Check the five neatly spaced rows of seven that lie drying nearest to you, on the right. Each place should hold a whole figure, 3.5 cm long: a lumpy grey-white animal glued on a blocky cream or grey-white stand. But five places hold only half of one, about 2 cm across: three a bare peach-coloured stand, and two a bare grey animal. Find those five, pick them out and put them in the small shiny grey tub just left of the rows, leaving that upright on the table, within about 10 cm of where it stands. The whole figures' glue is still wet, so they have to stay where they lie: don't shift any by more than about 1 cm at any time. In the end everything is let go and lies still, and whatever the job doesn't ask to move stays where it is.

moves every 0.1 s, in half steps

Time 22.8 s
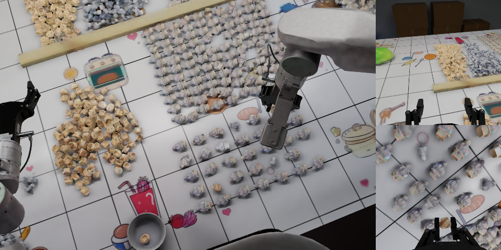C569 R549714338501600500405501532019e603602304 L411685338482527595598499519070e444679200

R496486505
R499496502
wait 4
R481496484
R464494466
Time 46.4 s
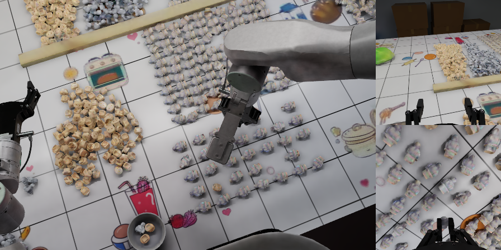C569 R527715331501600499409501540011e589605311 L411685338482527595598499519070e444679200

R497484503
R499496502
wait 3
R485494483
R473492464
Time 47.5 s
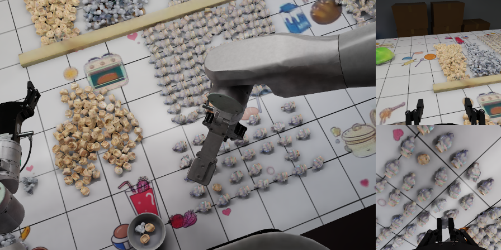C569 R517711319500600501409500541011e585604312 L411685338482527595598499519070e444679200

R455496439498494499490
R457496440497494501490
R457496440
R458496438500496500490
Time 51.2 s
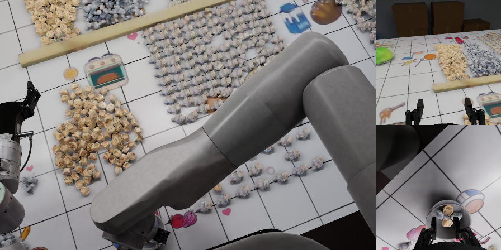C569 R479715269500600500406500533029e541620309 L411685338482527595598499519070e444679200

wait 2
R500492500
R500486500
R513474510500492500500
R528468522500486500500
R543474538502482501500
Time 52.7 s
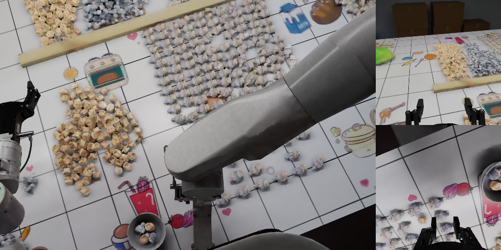C569 R504709286500600500400500497029e566603315 L411685338482527595598499519070e444679200

R531502525501492498500
R533506526500488500500
R537508527500490500500
R524504516500494500500
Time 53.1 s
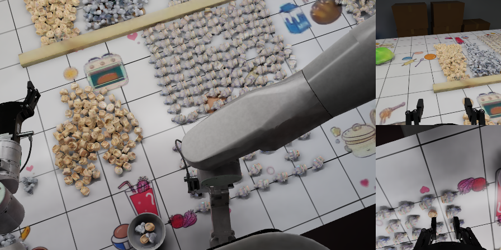C569 R511711291500600500401500489029e572600315 L411685338482527595598499519070e444679200

R516506513500496500500
R515508512500494500500
R516510513501494498500
R513510511503496499500
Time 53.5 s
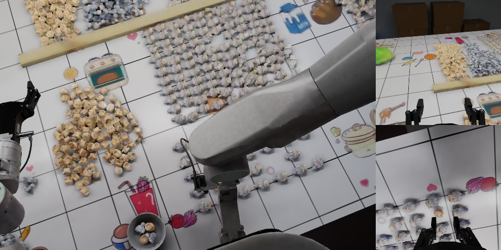C569 R513712292500600500401500485029e574600314 L411685338482527595598499519070e444679200

R511508511502496501500e518514498
R512508509500496500500e522516498
R512510507498496499500
R509508506
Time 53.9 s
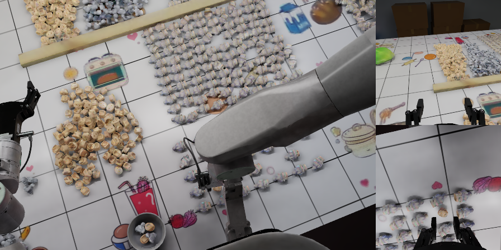C569 R515714294500600500402500481029e577602314 L411685338482527595598499519070e444679200

R505504504
hold
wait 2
R502512501
R502522501
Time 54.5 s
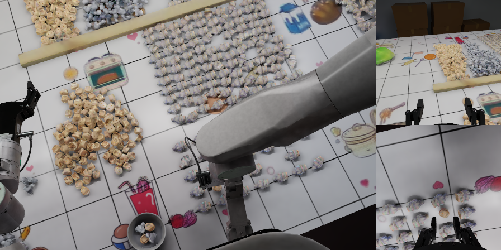C569 R516715295500600500402500481029e577603314 L411685338482527595598499519070e444679200

R503520499
R501516498
R500516500e507522498
R500516500e507524498
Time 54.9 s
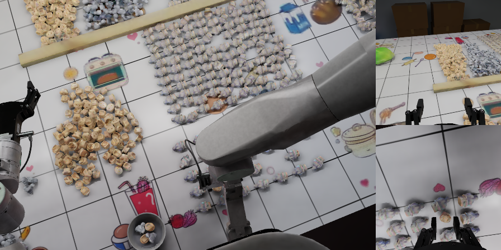C569 R516719295500600501402500481029e576606314 L411685338482527595598499519070e444679200

R501516496
R501514498
R498514499
R500510500
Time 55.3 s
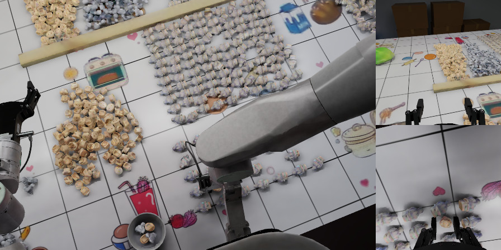C569 R516722294500600500402500481029e576608314 L411685338482527595598499519070e444679200

R500504500
hold
hold
R500500500500500500470
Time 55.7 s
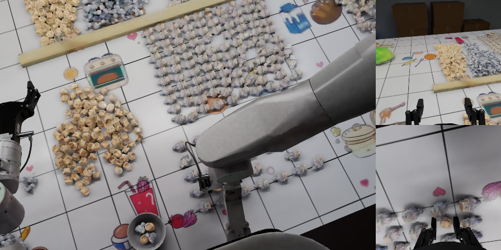C569 R516722295500600500402500481024e576608314 L411685338482527595598499519070e444679200

R500500500500500500470
R500500500500500500481
R500500500500500500481
R500500500500500500481
R500484500
R500468500
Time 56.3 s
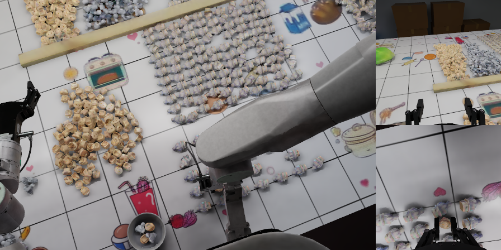C569 R516720294501600500402501481019e577607314 L411685338482527595598499519070e444679200

R497456501
R497450503
R497468503
R497486503
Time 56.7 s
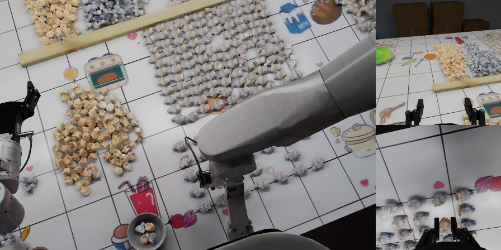C569 R516714294500600500402500481019e578604314 L411685338482527595598499519070e444679200

R499496502
R499498502
hold
R482492491500508500490
R463488479500516500490
R446488468499518502490
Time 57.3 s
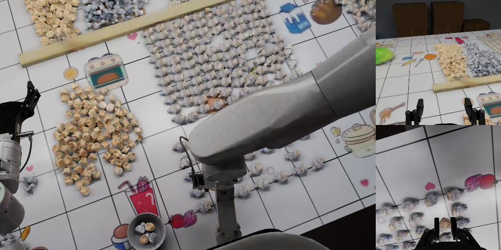C569 R511712292501600500401501489019e575605314 L411685338482527595598499519070e444679200

R441490464499518502490
R440492461500520500490
R440492461500520500490
R440494461500518500490
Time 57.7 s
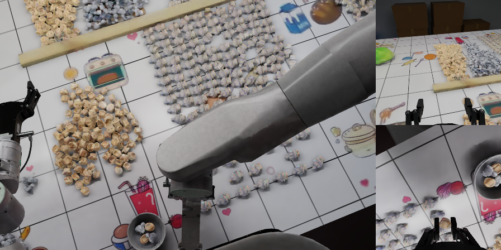C569 R500710286501600501400500505019e564609315 L411685338482527595598499519070e444679200

R440496461500518500490
R441500460499520502490e432512493
R441502460497520501490e433512491
R463500479500510500490
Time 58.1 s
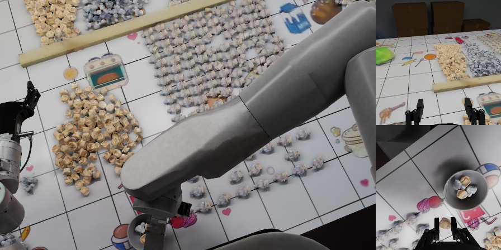C569 R490709279500600500402500519019e553611314 L411685338482527595598499519070e444679200

R467502481500508500490
R468508479500512500490
R463508475500512500490
R478506480500508500490
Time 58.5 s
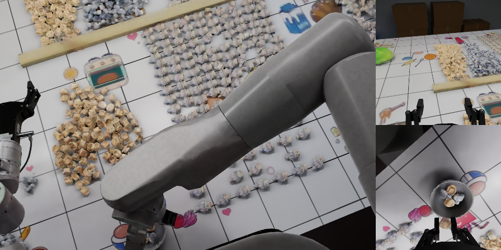C569 R483710276500600501404500527019e546615312 L411685338482527595598499519070e444679200

R484510485499506502490
R487514490498506499490
R489514489498506499490
R488512491500506500490
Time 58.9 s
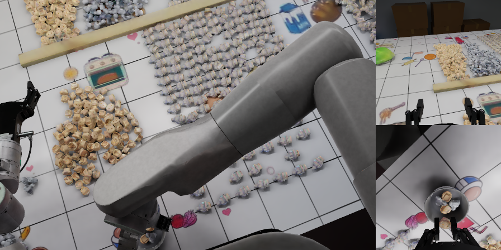C569 R480713274500600500405500531019e543618311 L411685338482527595598499519070e444679200

R490510492
R494512493
R498514495
R501516498
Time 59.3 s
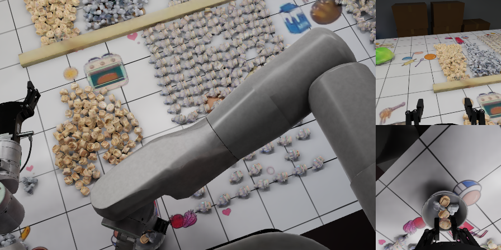C569 R479715273500600500405500532019e542619310 L411685338482527595598499519070e444679200

R501510498
R501504498
hold
hold
R501502498500500500514
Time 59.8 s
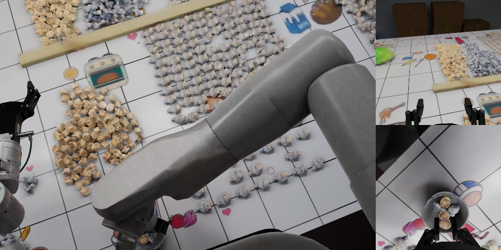C569 R479715273500600500405500532019e542620310 L411685338482527595598499519070e444679200

R501502498500500500511
R500502500500500500509
hold
hold
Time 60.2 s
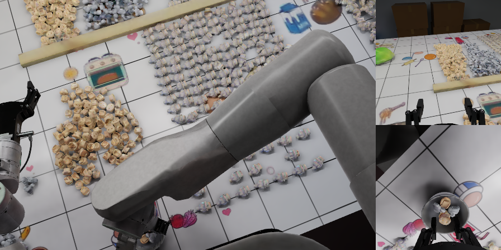C569 R480716273500600500405500532029e542620310 L411685338482527595598499519070e444679200

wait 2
R500490500
R500480500
R502456507
R504436517
R508422540
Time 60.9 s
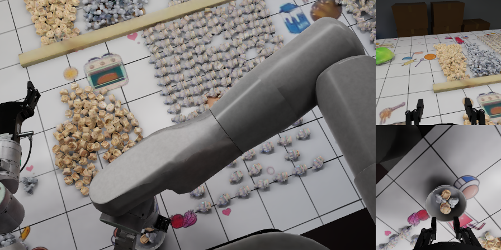C569 R481707274501600499405501532029e544614311 L411685338482527595598499519070e444679200

R514418557
R513428561
R511440554e533430509
R507466531e516450504
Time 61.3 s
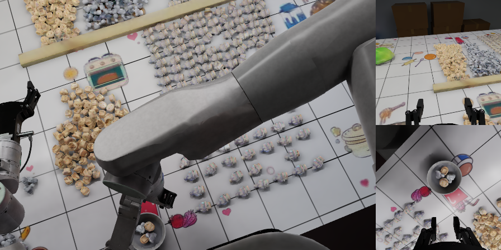C569 R483695282501600498405501532029e551604314 L411685338482527595598499519070e444679200

R501484520
R501498503
hold
hold
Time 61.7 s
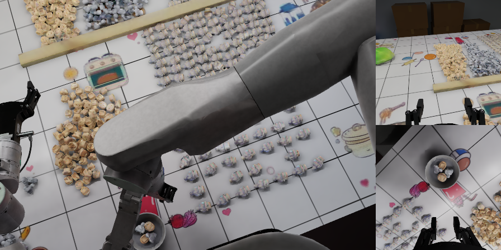C569 R483694285500600500405500533029e551601314 L411685338482527595598499519070e444679200

hold
hold
hold
hold
